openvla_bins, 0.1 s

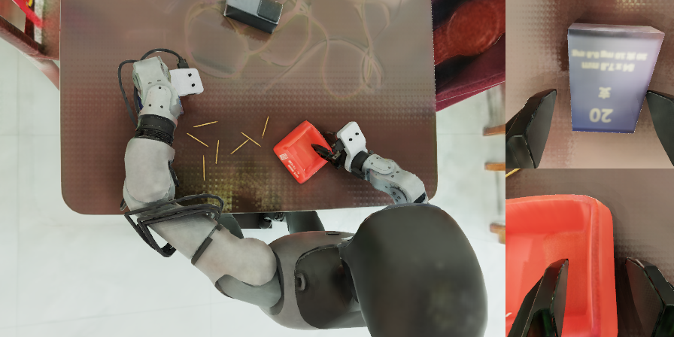R 168 -67 756, -62 -47 63, 74 -61 28, 41. L -207 -145 678, -23 4 97, 31 95 3, 69. Camera 728, 20 -5 -98

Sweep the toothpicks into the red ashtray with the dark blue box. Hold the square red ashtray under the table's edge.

128 128 128 128 128 128 81 128 128 128 128 128 127 168
